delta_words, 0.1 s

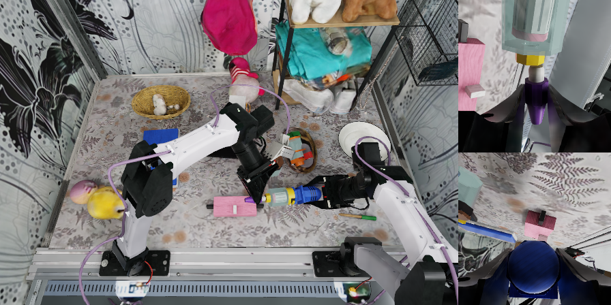R 207 755 291, -47 86 20, 7 26 -96, 42. L 54 709 270, 46 72 -53, 29 -68 -68, 21. Camera 852, -3 86 50, 100 3 0

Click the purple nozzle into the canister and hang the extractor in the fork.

R left 4 up 5 near 1 tipleft 2 close 42 L left 3 up 3 away 1 tipaway 1 tipright 2 close 21
